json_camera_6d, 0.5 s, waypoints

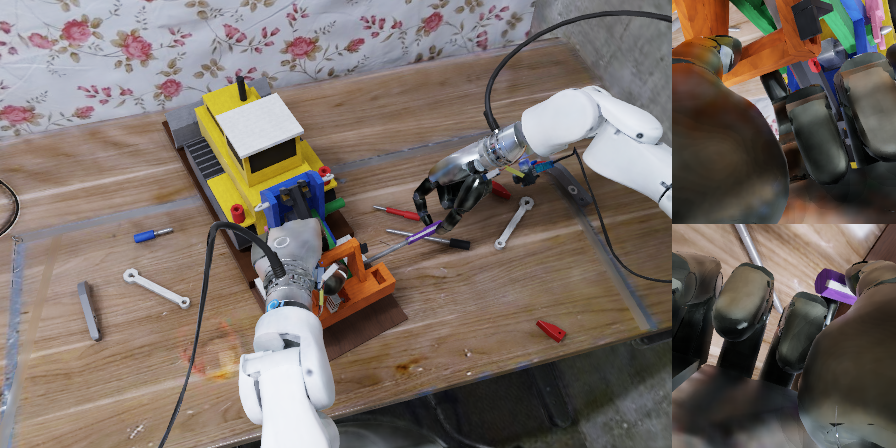R 162 5 947, -49 85 20, 43 44 -79, 13, tips 54 -143 239, 54 -166 239, 48 -134 149, 70 -130 139, 78 -143 115. L -7 47 830, 34 14 93, -57 -76 32, 18, tips -23 143 236, -24 169 236, -7 147 143, 14 148 139, 24 161 123. Camera 893, 0 -56 -83
{"right": {"position": [0.162, 0.005, 0.947], "rotation": [0.759, 0.304, 0.576, 0.426, 0.437, -0.792], "gripper": 0.013, "thumb": [0.054, -0.143, 0.239], "index": [0.054, -0.166, 0.239], "middle": [0.048, -0.134, 0.149], "ring": [0.070, -0.130, 0.139], "little": [0.078, -0.143, 0.115]}, "left": {"position": [-0.007, 0.047, 0.830], "rotation": [-0.752, 0.635, 0.175, -0.567, -0.760, 0.318], "gripper": 0.018, "thumb": [-0.023, 0.143, 0.236], "index": [-0.024, 0.169, 0.236], "middle": [-0.007, 0.147, 0.143], "ring": [0.014, 0.148, 0.139], "little": [0.024, 0.161, 0.123]}}

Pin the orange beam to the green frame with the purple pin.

{"right": {"position": [0.161, 0.012, 0.952], "rotation": [0.760, 0.306, 0.574, 0.426, 0.432, -0.795], "gripper": 0.000, "thumb": [0.054, -0.142, 0.239], "index": [0.054, -0.166, 0.239], "middle": [0.048, -0.134, 0.149], "ring": [0.070, -0.130, 0.139], "little": [0.078, -0.143, 0.115]}, "left": {"position": [-0.007, 0.047, 0.830], "rotation": [-0.753, 0.635, 0.175, -0.567, -0.760, 0.317], "gripper": 0.000, "thumb": [-0.023, 0.142, 0.236], "index": [-0.024, 0.169, 0.236], "middle": [-0.007, 0.148, 0.143], "ring": [0.014, 0.148, 0.139], "little": [0.024, 0.161, 0.123]}}
